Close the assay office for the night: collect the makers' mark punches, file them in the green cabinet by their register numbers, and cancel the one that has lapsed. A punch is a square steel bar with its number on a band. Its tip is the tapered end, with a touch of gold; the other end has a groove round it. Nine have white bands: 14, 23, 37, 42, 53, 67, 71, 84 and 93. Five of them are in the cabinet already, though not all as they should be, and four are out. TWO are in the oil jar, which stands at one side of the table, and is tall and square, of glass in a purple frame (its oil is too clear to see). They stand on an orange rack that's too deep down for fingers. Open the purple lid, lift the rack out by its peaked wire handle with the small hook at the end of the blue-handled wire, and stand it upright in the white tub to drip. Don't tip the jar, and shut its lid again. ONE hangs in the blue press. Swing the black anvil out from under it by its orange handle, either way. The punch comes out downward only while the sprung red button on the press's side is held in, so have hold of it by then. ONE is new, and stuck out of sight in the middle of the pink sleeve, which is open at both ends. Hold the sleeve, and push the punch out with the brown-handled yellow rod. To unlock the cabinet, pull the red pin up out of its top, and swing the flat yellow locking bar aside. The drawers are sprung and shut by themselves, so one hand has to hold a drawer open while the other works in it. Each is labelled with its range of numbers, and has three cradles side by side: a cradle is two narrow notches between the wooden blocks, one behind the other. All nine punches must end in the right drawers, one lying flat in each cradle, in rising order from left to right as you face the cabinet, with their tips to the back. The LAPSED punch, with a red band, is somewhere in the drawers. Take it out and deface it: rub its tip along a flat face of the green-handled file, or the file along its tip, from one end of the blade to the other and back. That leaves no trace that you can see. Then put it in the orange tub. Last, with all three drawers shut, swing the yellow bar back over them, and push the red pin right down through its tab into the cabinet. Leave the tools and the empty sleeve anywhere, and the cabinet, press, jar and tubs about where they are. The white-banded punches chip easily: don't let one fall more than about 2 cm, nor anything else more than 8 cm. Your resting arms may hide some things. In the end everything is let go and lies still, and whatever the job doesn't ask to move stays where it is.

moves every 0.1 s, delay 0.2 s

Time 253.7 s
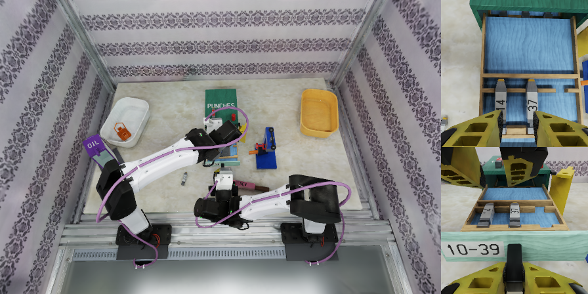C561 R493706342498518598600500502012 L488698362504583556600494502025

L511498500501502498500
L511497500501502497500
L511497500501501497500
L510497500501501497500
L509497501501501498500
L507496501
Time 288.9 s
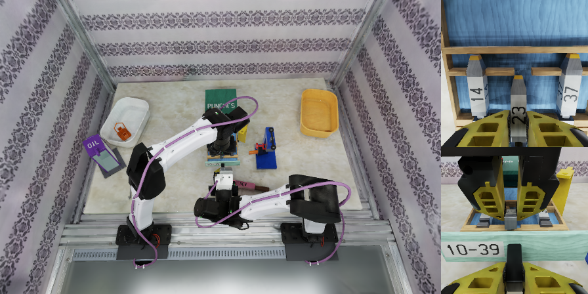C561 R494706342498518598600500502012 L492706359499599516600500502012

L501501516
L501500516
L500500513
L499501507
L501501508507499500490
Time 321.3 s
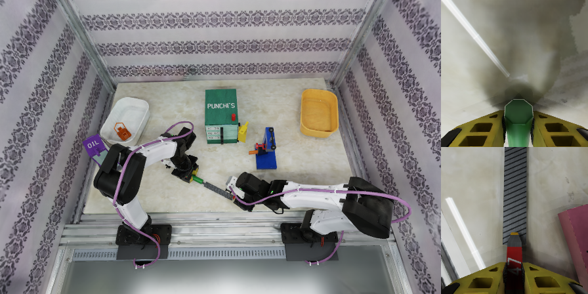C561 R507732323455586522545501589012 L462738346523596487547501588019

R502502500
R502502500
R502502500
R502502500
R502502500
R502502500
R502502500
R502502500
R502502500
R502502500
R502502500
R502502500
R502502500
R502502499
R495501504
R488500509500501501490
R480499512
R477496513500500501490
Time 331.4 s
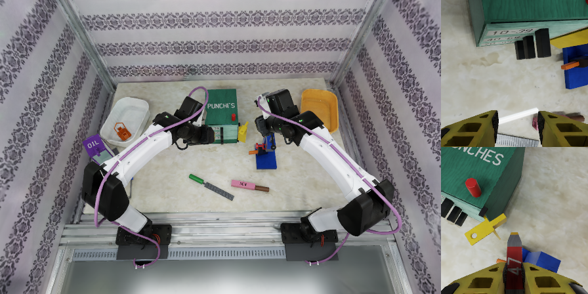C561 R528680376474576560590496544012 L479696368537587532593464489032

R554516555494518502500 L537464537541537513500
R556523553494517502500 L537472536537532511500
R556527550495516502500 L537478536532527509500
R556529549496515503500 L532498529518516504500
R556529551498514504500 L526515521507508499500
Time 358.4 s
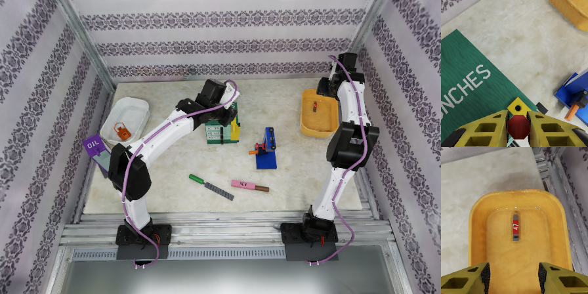C561 R603696425513582556597501476038 L504684392550570552572500430014

L503513502
L502511500
L501510500
L501510500
L501509500
L501508501
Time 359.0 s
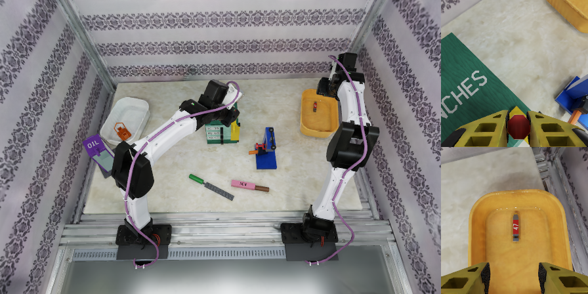C561 R603696425513582556597501476038 L505687393550569552572500430014

L501508501
L502508501
L502508500
L501507500
L501504499
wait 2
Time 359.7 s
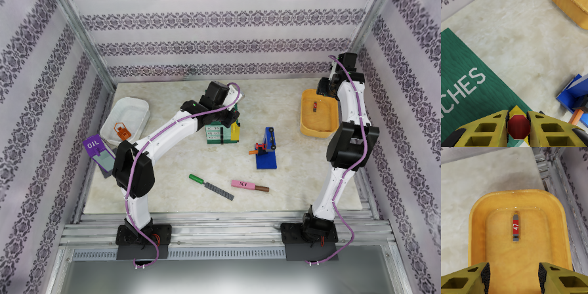C561 R603696425513582556597501476038 L505689393550570551572500430014

hold
hold
hold
L500500501
L500500501499500500490
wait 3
L499497501
L499497501
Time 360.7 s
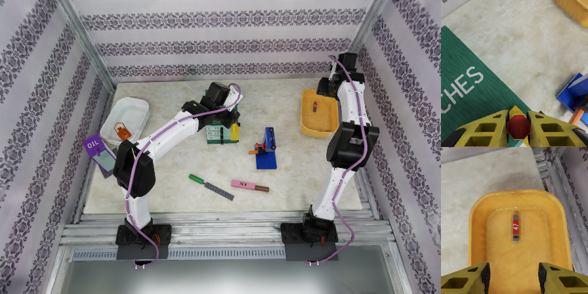C561 R603696425513582556597501476038 L506690393549571551571500430014

L499497501
L499497501
L499497501
hold
L498501499
L498503498
L499503498
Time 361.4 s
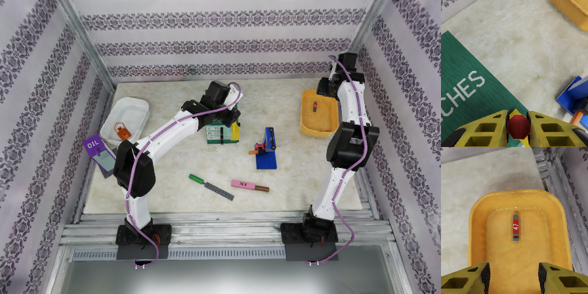C561 R603696425513582556597501476038 L506688393550570552572501430014

L499502499
L499502499
hold
hold
hold
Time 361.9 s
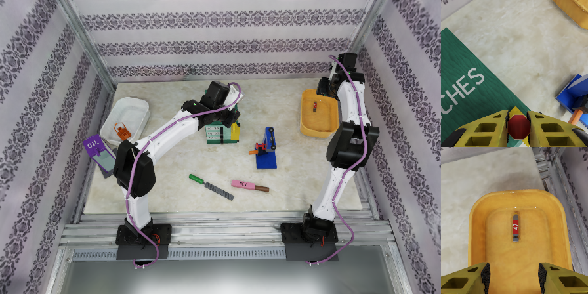C561 R603696425513582556597501476038 L506689393549571551572500430014

L500504500
L501508501499500501490
L501512501498500502490
L501516501497500502490
L501517502497500502490
L501519502497500503490
L501519501497500503490
L501518500497500502490
L501511499
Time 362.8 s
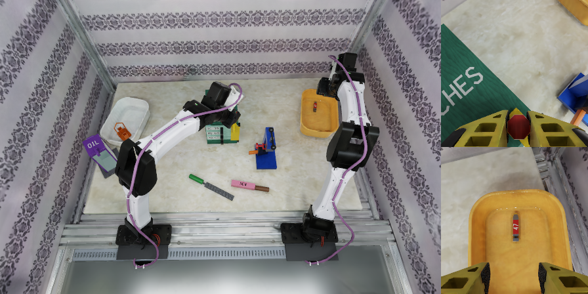C561 R603696425513582556597501476038 L506692394548572550572501430014

L500504498
L500503498
L500503498
L500503498
L500503498
L500502498
L501502498
L500502498
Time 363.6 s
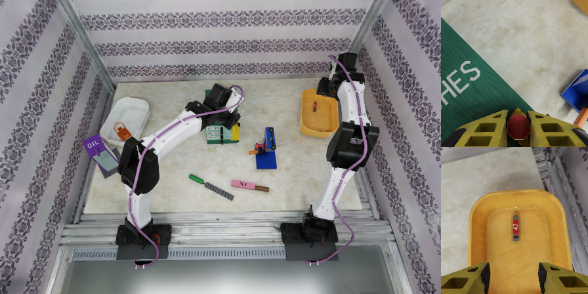C561 R603696425513582556597501476038 L506695394547574549572500431014

L500502498
L494495496498500500490
L489489493
L490490492498500501519
L491490491498500501519
L491490492498500501516
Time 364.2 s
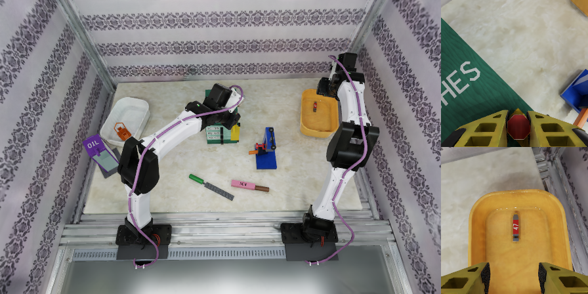C561 R603696425513582556597501476038 L506695394547574549572500431015

L493487495
L494484496
L495483497
L492479495
L491478493
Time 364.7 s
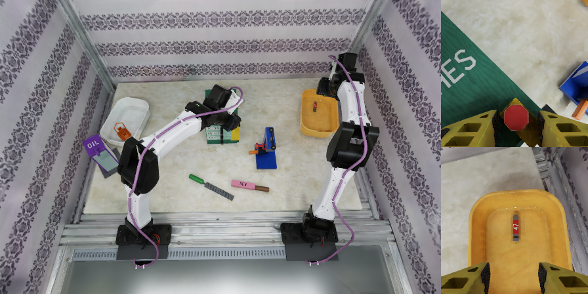C561 R603696425513582556597501476038 L505697392545576546572499430032

L486476487501500499500
L481479481499500501500
L475480471498501502506
L470480466498501502506
L478485473499501501506
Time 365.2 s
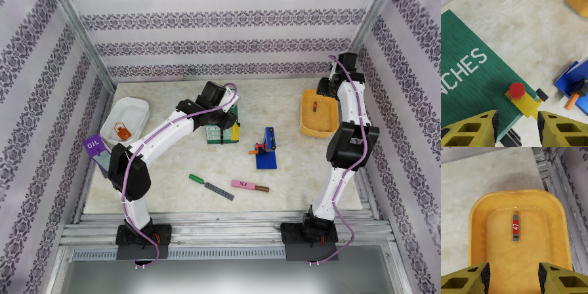C561 R603696425513582556597501476038 L500687388547574548572499431033

L488488484502501500500
L497498495
L500507499
L502506501
L502503502
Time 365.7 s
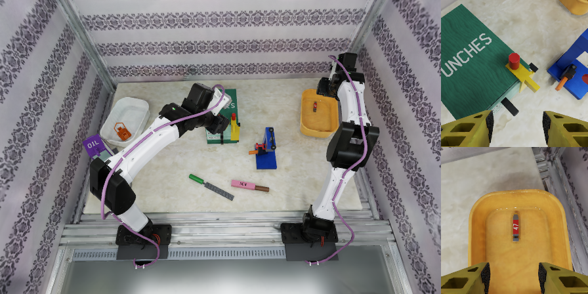C561 R603696425513582556597501476038 L493680379547574548572498431040

L502503502
L502503502
L502502502
L502501503
L502501503
L502501503
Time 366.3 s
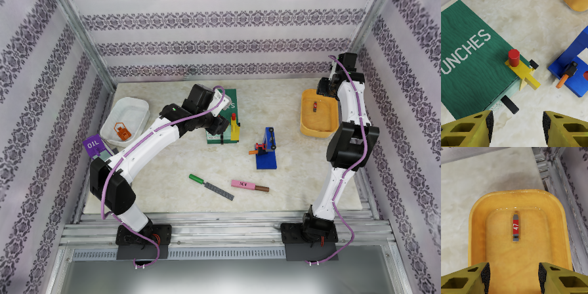C561 R603696425513582556597501476038 L493681379547574548572499431040

L502501503
L501501503
L501502503
L501502502
L500503501
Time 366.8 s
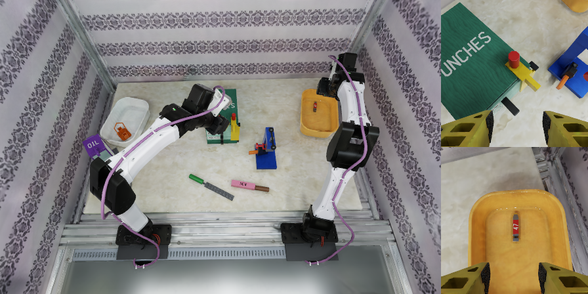C561 R603696425513582556597501476038 L493680379547574548572499430040

L500503501
L500503501
L500503501
L500502501
hold
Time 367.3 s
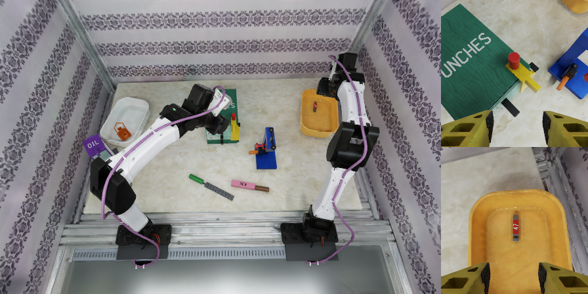C561 R603696425513582556597501476038 L493680380548574548572499430040

hold
hold
hold
hold
hold
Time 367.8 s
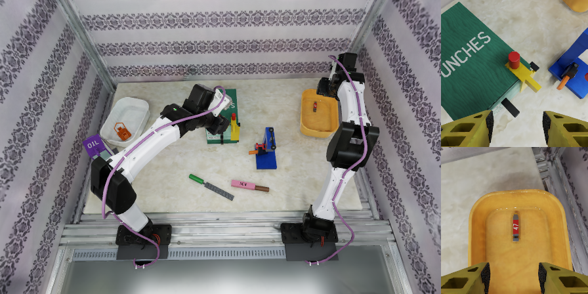C561 R603696425513582556597501476038 L493681380547574548572499430040

hold
hold
hold
hold
hold
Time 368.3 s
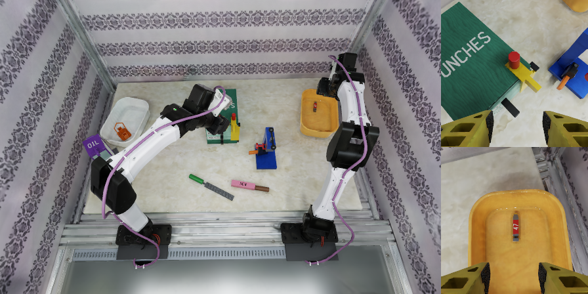C561 R603696425513582556597501476038 L493681380547574548572499430040

hold
hold
hold
hold
hold
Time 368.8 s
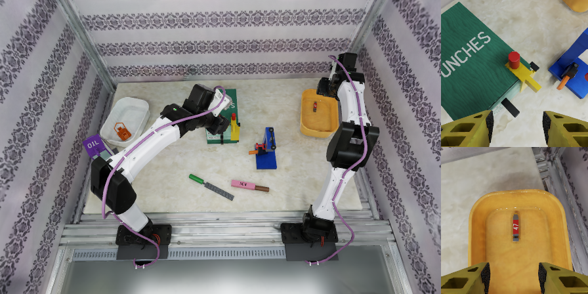C561 R603696425513582556597501476038 L493681380547574548572499430040

done
